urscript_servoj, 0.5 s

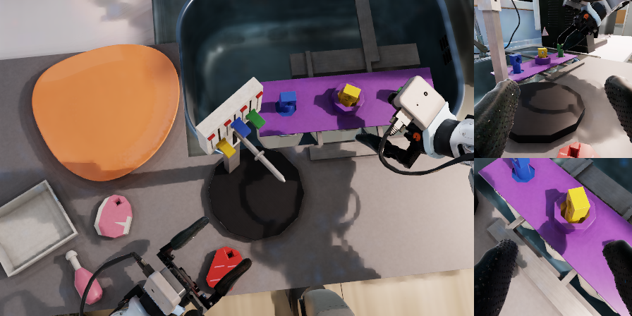R joints -30 -58 0 1 25 57 50, 343 -233 86, 59 42 -69, 58 -82 -1, 70. L joints 6 22 -3 -13 -26 -5 -57, 232 48 97, 43 -89 11, -90 -44 0, 72. Camera 163 45 803, 25 -7 -97, -28 -96 0
servoj([-0.5231, -1.0105, -0.0009, 0.0191, 0.4316, 0.9944, 0.8748]) # right
rq_move(25) # right
servoj([0.0980, 0.3847, -0.0547, -0.2288, -0.4607, -0.0785, -0.9910]) # left
rq_move(21) # left

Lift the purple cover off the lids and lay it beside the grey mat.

servoj([-0.6394, -0.9593, 0.0677, 0.2047, 0.3765, 0.9058, 0.8813]) # right
rq_move(26) # right
